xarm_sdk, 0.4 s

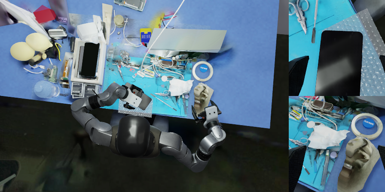R 165 -278 185, 76 33 -57, 36 -93 -6, 82. L 158 10 72, -19 -58 -79, -91 41 -8, 82. Camera 134 -21 1409, 4 0 -100, 9 -100 0
right.set_servo_cartesian([165.4, -278.3, 185.1, -173.9, -55.1, 15.9])
right.set_gripper_position(850)
left.set_servo_cartesian([158.0, 9.8, 71.7, -174.0, -37.5, -117.8])
left.set_gripper_position(850)

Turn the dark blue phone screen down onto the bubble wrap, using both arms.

left.set_servo_cartesian([175.0, 13.8, 44.2, -180.6, -21.7, -118.1])
